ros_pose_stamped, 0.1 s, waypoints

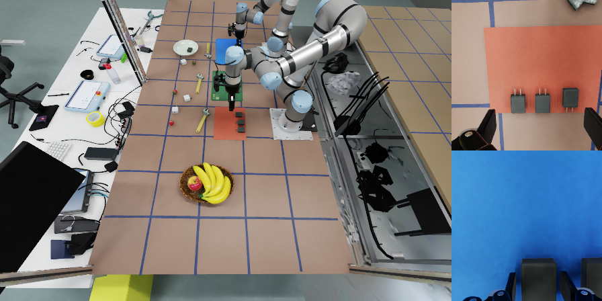R 325 -376 19, 0 0 -100, 5 -100 0, 49. L 394 393 201, 0 0 -100, 1 -100 0, 89. Camera 438 1133 1019, -2 -48 -88, -100 -1 3
right_pose: {position: {x: 0.3251, y: -0.3759, z: 0.0192}, orientation: {x: 1.000, y: 0.023, z: -0.001, w: 0.001}}
right_gripper: {position: 0.0488}
left_pose: {position: {x: 0.3944, y: 0.3927, z: 0.2009}, orientation: {x: 1.000, y: 0.003, z: 0.000, w: 0.002}}
left_gripper: {position: 0.0886}

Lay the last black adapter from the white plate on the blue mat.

right_pose: {position: {x: 0.3253, y: -0.3760, z: 0.0269}, orientation: {x: 1.000, y: 0.024, z: 0.000, w: -0.002}}
left_pose: {position: {x: 0.3945, y: 0.3931, z: 0.2011}, orientation: {x: 1.000, y: 0.008, z: -0.002, w: 0.001}}
left_gripper: {position: 0.0883}
